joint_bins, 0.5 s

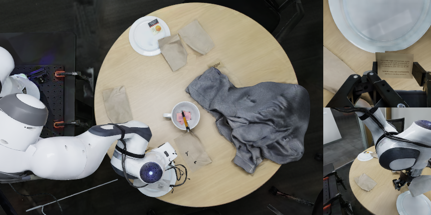R joints -49 42 21 -115 -12 151 -100, 524 -247 62, 2 14 -99, -97 23 1, 61. Camera 552 -211 1381, 0 12 -99, 100 -4 0

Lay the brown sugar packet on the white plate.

143 141 107 144 114 133 137 129
